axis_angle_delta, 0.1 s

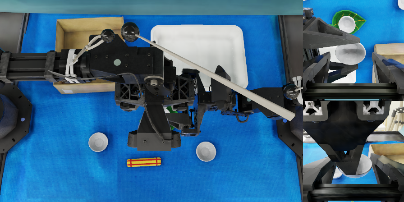R 5 -3 203, 2 100 -2, 100 -2 -1, 53. L -2 -2 223, 1 -1 -100, -1 100 -1, 69. Camera -167 5 798, 28 0 -96, 2 -100 0

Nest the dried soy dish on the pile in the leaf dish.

right position: -0.4 0.3 0.9; rotation: 0.89 -0.21 0.40 1.5; gripper: 1.2
left position: 0.0 0.2 -0.6; rotation: 0.93 0.21 -0.31 0.8; gripper: 7.0
